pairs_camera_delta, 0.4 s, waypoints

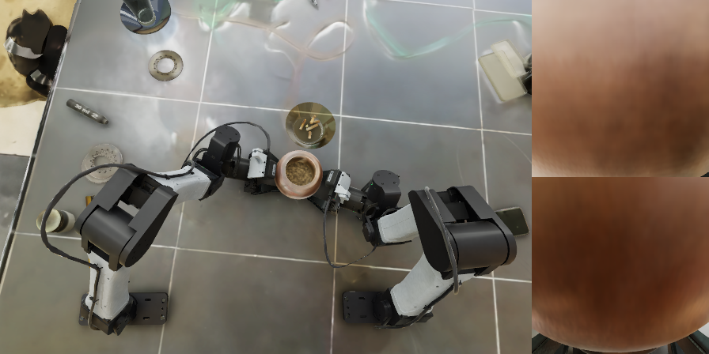R 115 21 771, -89 -31 33, 38 -90 21, 60. L 41 1 772, 94 19 29, -13 96 -23, 61. Camera 772, 3 -22 -97

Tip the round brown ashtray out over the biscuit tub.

R: position x=+41 y=+13 z=-23 rotation rx=+1.5 ry=-0.1 rz=-0.9 grip=+38 | L: position x=-46 y=-8 z=-27 rotation rx=-1.0 ry=-0.3 rz=+0.7 grip=+37
